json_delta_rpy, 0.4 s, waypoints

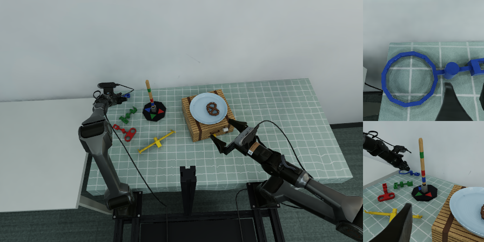R 204 -115 264, 75 64 -13, 64 -76 -8, 100. L 543 377 63, 68 -2 -73, -4 -100 -1, 31. Camera -155 49 981, 50 -1 -87, -7 -100 -2

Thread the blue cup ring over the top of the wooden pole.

{"right": {"position": {"x": -0.5, "y": -0.5, "z": 0.0}, "rotation": {"roll": -0.2, "pitch": -0.2, "yaw": -0.2}}, "left": {"position": {"x": 2.2, "y": 1.2, "z": 4.9}, "rotation": {"roll": 0.1, "pitch": -0.5, "yaw": -0.7}, "grip": 0.32}}
